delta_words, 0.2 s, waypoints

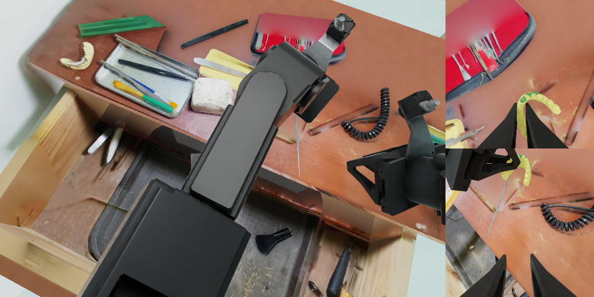R 204 471 113, -40 83 40, 90 27 34, 28. L 132 504 250, 30 89 35, 74 1 -67, 10. Camera 525, 1 96 28, 100 -1 0

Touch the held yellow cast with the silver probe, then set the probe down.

R left 34 down 4 away 8 tipaway 1 cw 5 tipright 4 open 1 L left 15 up 31 near 4 tipaway 1 tipright 1 close 10
